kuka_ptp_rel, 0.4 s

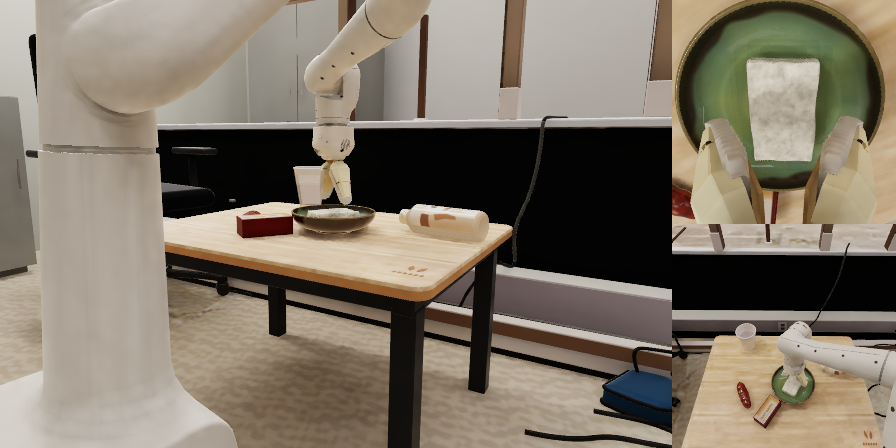R joints -13 48 61 84 -44 76 -95, 537 -58 81, 0 0 -100, -50 -87 0, 88. Camera -415 -649 225, 84 51 -18, 52 -85 0

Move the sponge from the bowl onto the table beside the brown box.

PTP_REL {A1 0.30, A2 2.28, A3 -0.53, A4 0.60, A5 -2.08, A6 -1.69, A7 0.98}
GRIP(87.8)
